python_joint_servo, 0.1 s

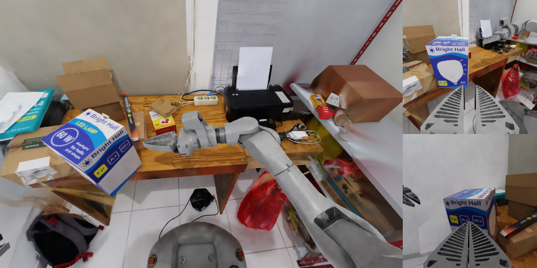R joints -44 -20 -24 -110 14 -28 59, 415 170 235, 6 97 -22, 99 -8 -12, 0. L joints 134 17 -58 -105 -47 -22 -73, 140 454 232, 76 -48 -44, -54 -84 0, 24. Base. Head -4 48. Camera 56 22 679, 67 -7 -74, -6 -100 4
right.servo_j([-0.776, -0.356, -0.412, -1.921, 0.246, -0.492, 1.037])
right.gripper.move(0.000)
left.servo_j([2.333, 0.303, -1.017, -1.831, -0.817, -0.381, -1.274])
left.gripper.move(0.024)
base.move(0.000, 0.000, 0.000)
head.move(-0.071, 0.841)

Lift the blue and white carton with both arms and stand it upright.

base.move(0.010, 0.001, 0.000)
